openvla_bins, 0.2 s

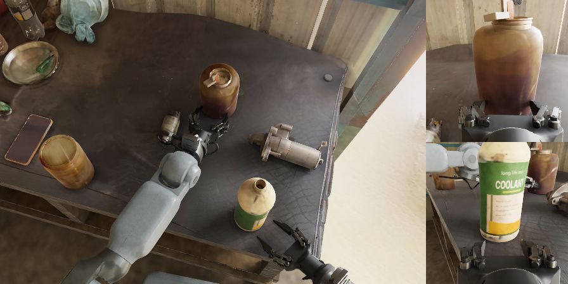R 147 238 991, -64 -45 62, 73 -60 31, 64. L 5 -97 1143, 30 -63 72, 95 28 -15, 79. Camera 1008, 0 -46 -89

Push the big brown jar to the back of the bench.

128 128 128 128 128 128 183 126 117 133 128 126 123 221
